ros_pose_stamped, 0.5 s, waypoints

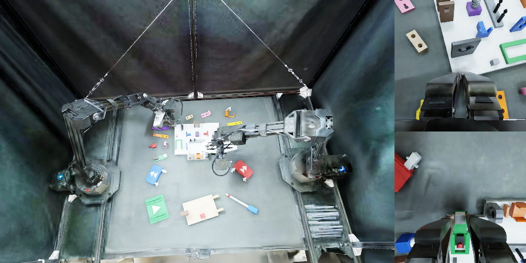R 100 -88 31, 0 0 -100, 1 100 0, 15. L 265 114 24, -26 -60 -75, -96 27 12, 0. Camera -269 8 1036, 44 -1 -90, -5 -100 -2
right_pose: {position: {x: 0.0998, y: -0.0881, z: 0.0313}, orientation: {x: 0.003, y: 1.000, z: 0.001, w: 0.000}}
right_gripper: {position: 0.0154}
left_pose: {position: {x: 0.2650, y: 0.1137, z: 0.0237}, orientation: {x: 0.580, y: -0.735, z: 0.166, w: 0.310}}
left_gripper: {position: 0.0000}

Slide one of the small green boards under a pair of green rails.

right_pose: {position: {x: 0.1252, y: -0.0855, z: 0.0352}, orientation: {x: 0.009, y: 1.000, z: 0.009, w: 0.012}}
right_gripper: {position: 0.0000}
left_pose: {position: {x: 0.2629, y: 0.1211, z: 0.0083}, orientation: {x: 0.582, y: -0.739, z: 0.151, w: 0.304}}
